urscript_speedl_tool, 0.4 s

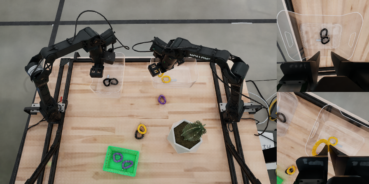R 113 899 530, -15 98 14, 88 7 46, 4. L -215 871 531, -2 100 -2, -4 -2 -100, 29. Camera 1024, -2 91 41, 100 2 0

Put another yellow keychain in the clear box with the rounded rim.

speedl(in_tool([0.029, 0.123, 0.060, -0.21, -0.02, 0.26]), a=5) # right
rq_move(255) # right
speedl(in_tool([0.000, 0.000, 0.000, 0.00, 0.00, 0.00]), a=5) # left
rq_move(160) # left
